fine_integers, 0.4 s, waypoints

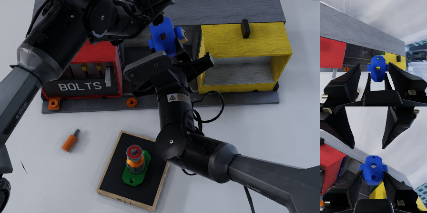R 415 8 221, 99 9 -13, 14 -87 48, 46. L 441 53 270, 60 -32 -74, 13 -87 48, 62. Camera -9 17 755, 48 0 -88, 1 -100 0
41464,774,22094,20789,6351,18669,4599,44138,5327,27032,25527,3873,8072,6161

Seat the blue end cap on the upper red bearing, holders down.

41391,2749,23133,20445,6774,18808,3498,44138,5326,27034,25533,3855,8069,6186
